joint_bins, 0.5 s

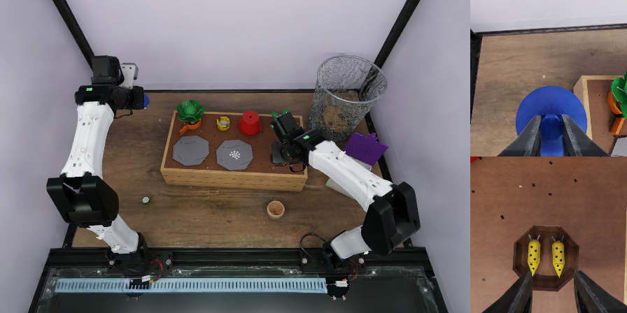R joints 32 83 67 -49 13 27, 311 -160 160, 47 1 -88, 1 -100 -1, 30. L joints 2 96 100 -50 5 5, 450 317 287, 69 -5 -72, -7 -100 0, 15. Camera -177 4 938, 53 0 -85, -1 -100 0

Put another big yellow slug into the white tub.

129 128 129 127 129 130 81 128 128 128 128 128 128 0
